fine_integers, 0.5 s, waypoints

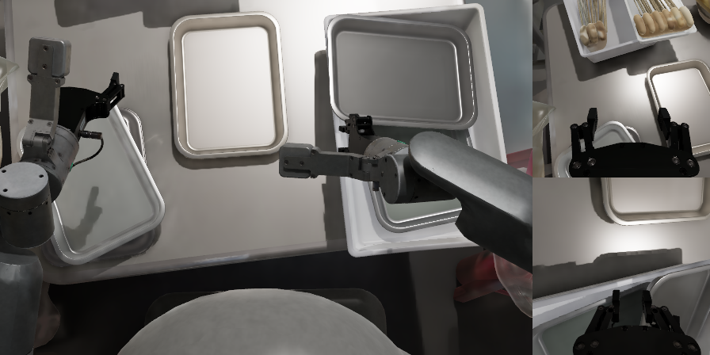R 397 -128 114, 41 24 -88, 91 -2 42, 26. L 460 238 225, 79 -10 -60, -14 -99 -2, 69. Camera 118 -2 1200, 20 0 -98, -2 -100 0
39696,-12848,11443,20353,20996,7105,2576,46040,23773,22536,27656,-2057,13771,6940

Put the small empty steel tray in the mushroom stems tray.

41401,-23558,11999,21033,19120,5112,2678,46040,23773,22536,27656,-2057,13771,6940
